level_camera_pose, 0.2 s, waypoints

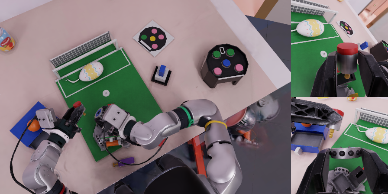R -133 753 198, -81 37 46, 49 0 87, 41. L -205 749 218, 37 28 89, 78 -61 -13, 25. Camera 915, 0 95 32, 100 0 0
R467688300419537546549500587041 L449687304537528589578439487025

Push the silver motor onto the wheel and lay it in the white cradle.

R467687300418535546549499587000 L452682305534513593570431484000
